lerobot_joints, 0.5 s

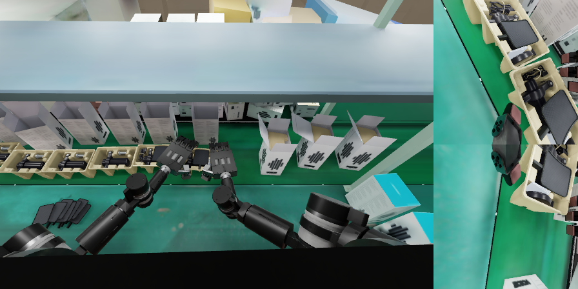R joints 139 -118 -159 -20 -59 44 108, 605 -3 91, 40 79 -46, 70 -59 -40, 117, tips -36 86 164, 70 209 225, 63 237 201, 62 256 169. L joints 54 89 131 53 65 -8 106, 632 148 93, 13 -77 -63, -91 -34 23, 118, tips -33 -93 162, 68 -214 207, 50 -243 186, 48 -262 153. Torso joints 42. Base. Camera 114 -1 946, 61 -2 -79, -3 -100 1
{"right_j1.pos": 139.1, "right_j2.pos": -118.1, "right_j3.pos": -159.4, "right_j4.pos": -20.0, "right_j5.pos": -59.1, "right_j6.pos": 44.3, "right_j7.pos": 108.4, "right_grip.pos": 100, "right_thumb_x.pos": -36.4, "right_thumb_y.pos": 86.0, "right_thumb_z.pos": 164.4, "right_index_x.pos": 69.6, "right_index_y.pos": 208.6, "right_index_z.pos": 225.1, "right_middle_x.pos": 63.4, "right_middle_y.pos": 236.7, "right_middle_z.pos": 201.0, "right_ring_x.pos": 62.4, "right_ring_y.pos": 255.9, "right_ring_z.pos": 168.8, "left_j1.pos": 53.7, "left_j2.pos": 88.7, "left_j3.pos": 131.4, "left_j4.pos": 53.3, "left_j5.pos": 64.7, "left_j6.pos": -7.8, "left_j7.pos": 105.6, "left_grip.pos": 96, "left_thumb_x.pos": -32.8, "left_thumb_y.pos": -92.7, "left_thumb_z.pos": 161.8, "left_index_x.pos": 67.7, "left_index_y.pos": -213.8, "left_index_z.pos": 206.5, "left_middle_x.pos": 49.7, "left_middle_y.pos": -243.5, "left_middle_z.pos": 185.5, "left_ring_x.pos": 48.5, "left_ring_y.pos": -261.9, "left_ring_z.pos": 153.4, "t1.pos": 42.1, "forward.pos": 0.0, "left.pos": 0.0, "turn_left.pos": 0.0}

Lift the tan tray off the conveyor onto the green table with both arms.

{"right_j1.pos": 139.7, "right_j2.pos": -118.3, "right_j3.pos": -161.0, "right_j4.pos": -19.2, "right_j5.pos": -57.5, "right_j6.pos": 44.2, "right_j7.pos": 109.0, "right_grip.pos": 100, "right_thumb_x.pos": -35.6, "right_thumb_y.pos": 86.7, "right_thumb_z.pos": 163.8, "right_index_x.pos": 69.5, "right_index_y.pos": 208.6, "right_index_z.pos": 225.1, "right_middle_x.pos": 63.6, "right_middle_y.pos": 236.7, "right_middle_z.pos": 201.0, "right_ring_x.pos": 62.9, "right_ring_y.pos": 256.0, "right_ring_z.pos": 168.9, "left_j1.pos": 52.9, "left_j2.pos": 87.7, "left_j3.pos": 131.7, "left_j4.pos": 54.7, "left_j5.pos": 52.4, "left_j6.pos": -8.1, "left_j7.pos": 116.9, "left_grip.pos": 96, "left_thumb_x.pos": -32.7, "left_thumb_y.pos": -92.6, "left_thumb_z.pos": 162.1, "left_index_x.pos": 61.0, "left_index_y.pos": -215.8, "left_index_z.pos": 209.0, "left_middle_x.pos": 49.6, "left_middle_y.pos": -243.5, "left_middle_z.pos": 185.5, "left_ring_x.pos": 48.2, "left_ring_y.pos": -261.8, "left_ring_z.pos": 153.4, "t1.pos": 42.1, "forward.pos": 0.0, "left.pos": 0.0, "turn_left.pos": 0.0}
